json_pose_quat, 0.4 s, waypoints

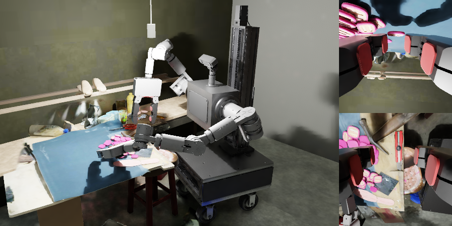R 453 -216 129, 14 1 -99, -99 -3 -14, 106. L 744 -29 54, 21 -88 -43, 97 24 0, 47. Base. Camera 1001 1546 855, -36 -87 -34, -92 38 0
{"right": {"position": [0.453, -0.216, 0.129], "rotation": [0.052, -0.715, 0.696, -0.046], "gripper": 0.106}, "left": {"position": [0.744, -0.029, 0.054], "rotation": [0.418, 0.523, 0.666, -0.329], "gripper": 0.047}, "base": [0.000, 0.000, 0.000]}

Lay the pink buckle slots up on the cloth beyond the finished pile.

{"right": {"position": [0.454, -0.216, 0.129]}, "left": {"position": [0.749, -0.027, 0.051], "rotation": [0.417, 0.523, 0.667, -0.327]}}
